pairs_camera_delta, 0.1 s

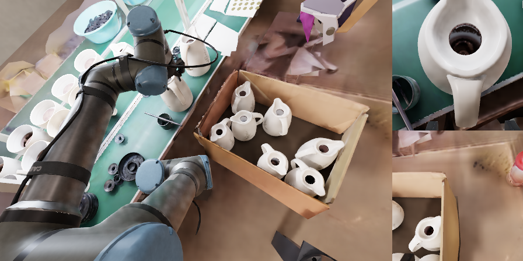R 527 19 214, 45 -8 89, 82 42 -38, 88. L -95 -193 697, 9 18 98, 79 -61 4, 56. Camera 764, -25 -39 -89

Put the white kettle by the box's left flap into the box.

L: position x=+0 y=+2 z=+7 rotation rx=-0.1 ry=+0.1 rz=+0.0 grip=-1
